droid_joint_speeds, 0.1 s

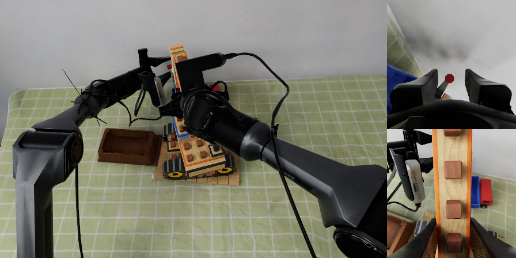R joints 48 112 -95 -39 44 59, 418 37 205, 70 17 -70, 26 -97 1, 31. L joints -2 143 -106 73 -46 8, 617 109 112, 65 -72 -23, 46 14 88, 38. Camera 13 -3 711, 54 5 -84, 1 -100 -5

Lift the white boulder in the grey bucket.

[0.00, 0.00, 0.00, 0.00, 0.00, 0.00, 0.73, 0.00, 0.01, -0.04, 0.04, 0.01, -0.04, 0.61]
